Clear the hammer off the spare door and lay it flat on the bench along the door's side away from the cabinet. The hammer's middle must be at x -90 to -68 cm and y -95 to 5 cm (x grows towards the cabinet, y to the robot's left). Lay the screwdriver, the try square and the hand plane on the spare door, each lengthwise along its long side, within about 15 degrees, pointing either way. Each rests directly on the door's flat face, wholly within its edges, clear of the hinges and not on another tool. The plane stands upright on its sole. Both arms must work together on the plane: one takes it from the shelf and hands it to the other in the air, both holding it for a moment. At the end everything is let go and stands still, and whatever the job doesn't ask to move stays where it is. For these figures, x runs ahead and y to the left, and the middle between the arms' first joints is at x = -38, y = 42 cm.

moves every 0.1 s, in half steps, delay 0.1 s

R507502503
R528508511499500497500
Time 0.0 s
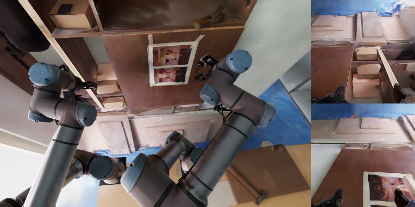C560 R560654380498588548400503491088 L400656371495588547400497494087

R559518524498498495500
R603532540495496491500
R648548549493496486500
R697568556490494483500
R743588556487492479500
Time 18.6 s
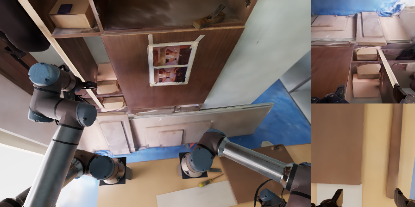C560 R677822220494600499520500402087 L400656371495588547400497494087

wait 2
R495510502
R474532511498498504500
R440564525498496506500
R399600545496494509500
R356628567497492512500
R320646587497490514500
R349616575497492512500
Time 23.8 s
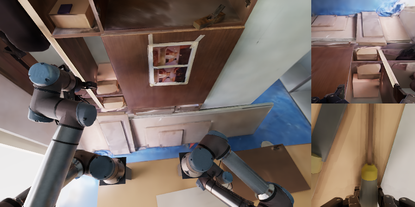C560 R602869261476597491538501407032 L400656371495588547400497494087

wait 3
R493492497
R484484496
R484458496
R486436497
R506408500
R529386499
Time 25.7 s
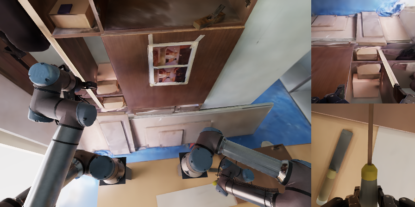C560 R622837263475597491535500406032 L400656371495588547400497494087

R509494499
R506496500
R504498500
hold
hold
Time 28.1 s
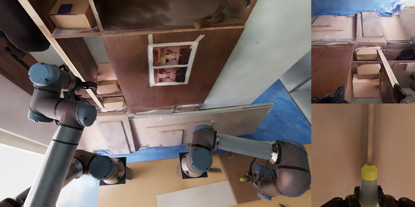C560 R692858269475597495517500402032 L400656371495588547400497494087

R539500520
R519500512
R506502507
R501502503
hold
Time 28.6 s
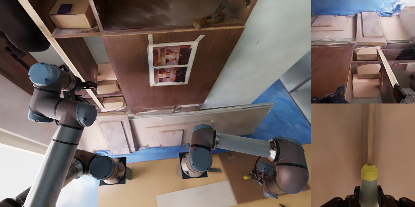C560 R699857272475597496516500401032 L400656371495588547400497494087

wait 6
R500512500
R499524502
R500526500
R500534500
R500538500
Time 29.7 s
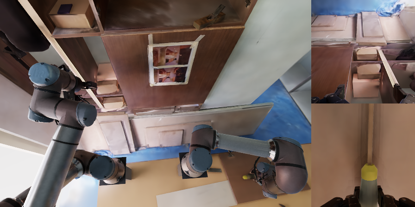C560 R698860272474597496516500401032 L400656371495588547400497494087

R500534500
R500526500500502500524
R502516501500502500524
R502508501500502500524
R502504501500500500524
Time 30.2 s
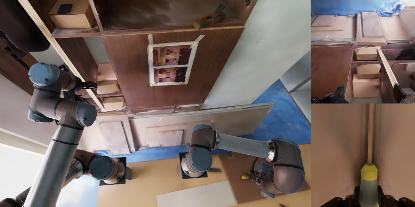C560 R698864272474597496515500401036 L400656371495588547400497494087

R500502500500500500517
hold
hold
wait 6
R500472500500500500510
R497446501500500500510
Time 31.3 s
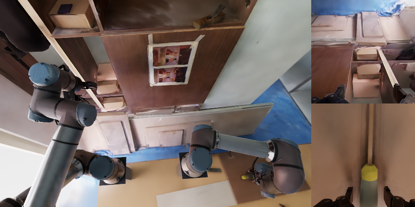C560 R698864273474597496515500401056 L400656371495588547400497494087

R477412504500502500519
R457386506500502500519
R426380511500504500514
R403378515500504500514
R388380515499506502510
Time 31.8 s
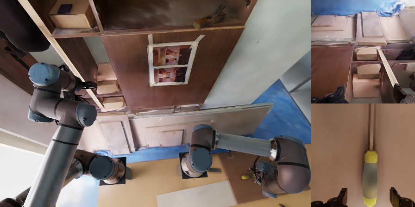C560 R692851274474596496515500401075 L400656371495588547400497494087

R378384518501506503509
R386394516501506503508
R395406514499504502507
R425432510
R450454506
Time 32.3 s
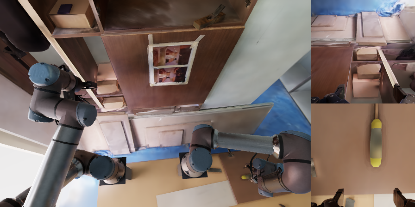C560 R677836276473596497513500401086 L400656371495588547400497494087

R473474502
R487486499
R494492498
R499494497
R502496496
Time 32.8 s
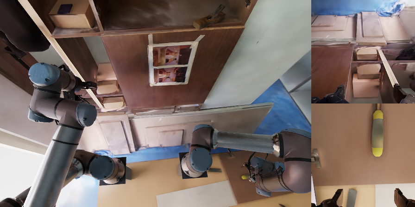C560 R672832277472596497512500401087 L400656371495588547400497494087

hold
hold
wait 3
R491510501
R463530500502502501500
R420562500501506503500
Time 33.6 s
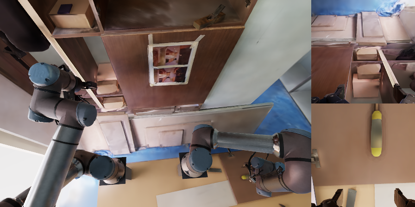C560 R672832276473596497512500401087 L400656371495588547400497494087

R367592502500508504500
R318614508500512504500
R275620517500514506500
R314592517500510506500
R295582527500512506500
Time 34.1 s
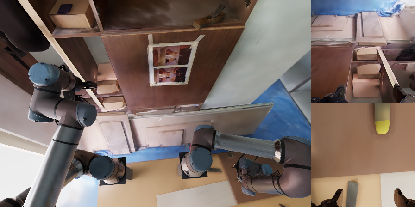C560 R652845277471596498507500400087 L400656371495588547400497494087

R282564537500512506500
R265550547500514506500
R260530554500514506500
R279510555501512507500
R314496549501510507500
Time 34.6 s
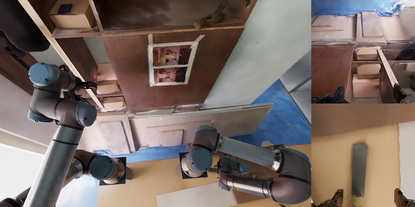C560 R620855282468595500500500400087 L400656371495588547400497494087

R362488541500508504500
R411488528500506504500
R448492518
R470494509
R483498506
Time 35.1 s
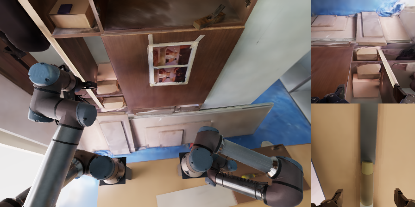C560 R601854287466594501496500400087 L400656371495588547400497494087

R490498504
R492500503
R495500502
hold
hold
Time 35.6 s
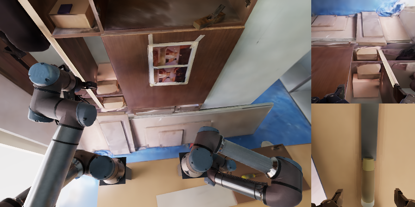C560 R599854288466594501496500400087 L400656371495588547400497494087

hold
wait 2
R501512498501498498491
R501524498501498498491
R501536498501498498491
R502544496
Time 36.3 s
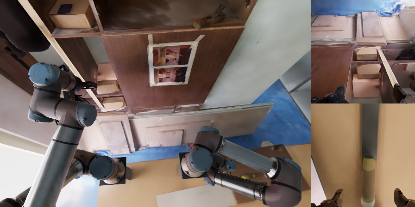C560 R599855288466594501496500400083 L400656371495588547400497494087

R502546496
R502538496
R501540498500500500494
R501540498500500500494
R501544498498500499494
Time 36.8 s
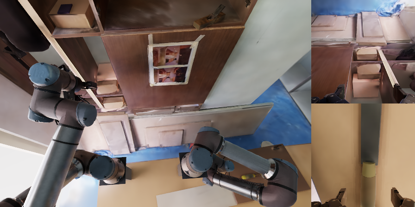C560 R599861287466594501497500400078 L400656371495588547400497494087

R501548498
R501550498
R501540498
R502526501500500500472
R502514501500500500472
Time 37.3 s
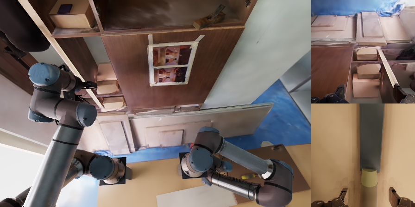C560 R599868287466594501497500400072 L400656371495588547400497494087

R502506501500500500460
R502502501500500500460
R502500501500500500460
R502500501501500498460
R502500501501500498467
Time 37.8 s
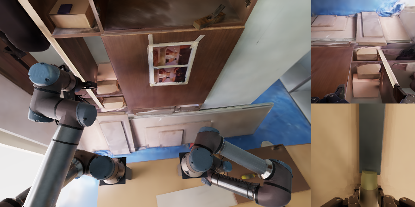C560 R599869287466594501496500400032 L400656371495588547400497494087

R502500501501500498468
R500500500500500500468
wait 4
R490492498
R482484497
R484452496
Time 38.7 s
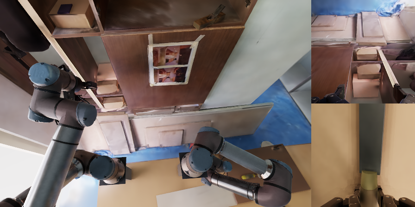C560 R599868287466594501496500400032 L400656371495588547400497494087

R486420497
R520390489
R554368479500498500490
R588362469500496500490
R613362462
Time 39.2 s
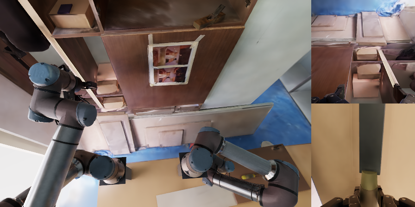C560 R601854285466594501497500400032 L400656371495588547400497494087

R595396469
R604398467500496500490
R611396465
R624388460500494500490
R602410466
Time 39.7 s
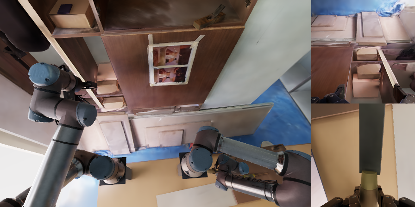C560 R615840280466594501499500400032 L400656371495588547400497494087

R609404465
R602410466
R604410467500496500490
R580430474
R554452483
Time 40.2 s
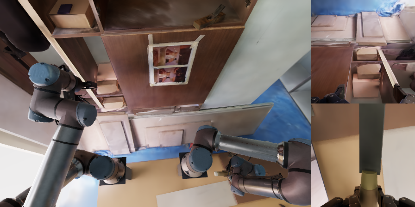C560 R631826275466594500501500400032 L400656371495588547400497494087

R532472491
R517484496
R510492497
R505494498
R503498499
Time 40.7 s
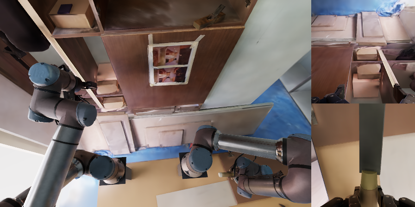C560 R636821274466594500502500400032 L400656371495588547400497494087

R503498499
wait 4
R505506498
R526518489
R557534476500498500490
R591556462500496500490
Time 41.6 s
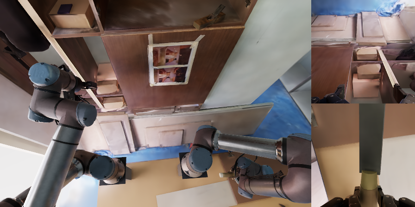C560 R638821273466594500502500400032 L400656371495588547400497494087

R630576447500494500490
R660592436500492500490
R685604428500490500490
R701612424500488500490
R708614423499488502490
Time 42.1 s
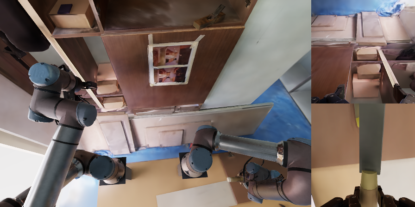C560 R658833265467594498505500400032 L400656371495588547400497494087

R708612425499488502490
R699606430499488502490
R683596436499488502490
R664584446500490500490
R639572455500490500490
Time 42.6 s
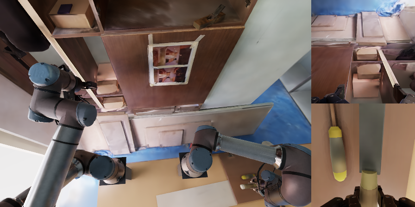C560 R689849254466594496511500401032 L400656371495588547400497494087

R610558467502492501490
R578542478502494501490
R548528487
R526518493
R512510498
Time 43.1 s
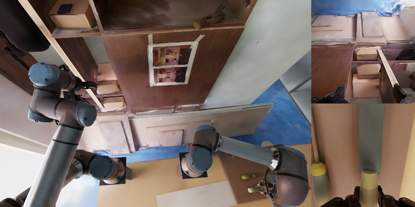C560 R705856248467594495515500401032 L400656371495588547400497494087

R503508499
R500506500
R497504501
R497504501
hold
